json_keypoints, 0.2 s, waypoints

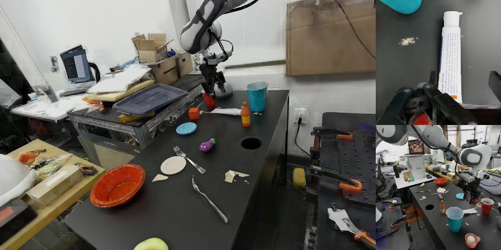R 609 -266 102, -29 5 -96, 22 97 -2, 70. Camera 231 536 452, 53 -70 -47, -84 -49 -22
{"arm": {"points": [643.8, -271.3, 216.3, 598.8, -309.2, 102.5, 618.7, -221.9, 100.8]}}

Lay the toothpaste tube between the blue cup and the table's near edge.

{"arm": {"points": [655.0, -283.9, 208.1, 609.7, -319.9, 93.7, 629.3, -232.2, 93.7]}}
